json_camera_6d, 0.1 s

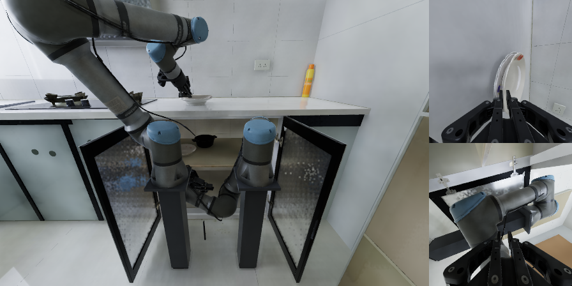R -21 248 869, 89 -3 -46, -30 -79 -53, 20. L -141 -273 881, 27 30 91, 15 -95 27, 11. Camera 146, -1 -93 -38
{"right": {"position": [-0.021, 0.248, 0.869], "rotation": [0.343, -0.611, 0.713, -0.301, -0.791, -0.533], "gripper": 0.020}, "left": {"position": [-0.141, -0.273, 0.881], "rotation": [-0.950, -0.066, 0.306, 0.153, -0.951, 0.269], "gripper": 0.011}}

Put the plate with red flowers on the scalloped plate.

{"right": {"position": [-0.021, 0.248, 0.869], "rotation": [0.343, -0.612, 0.713, -0.301, -0.791, -0.533], "gripper": 0.020}, "left": {"position": [-0.147, -0.278, 0.858], "rotation": [-0.950, -0.059, 0.306, 0.166, -0.927, 0.337], "gripper": 0.012}}
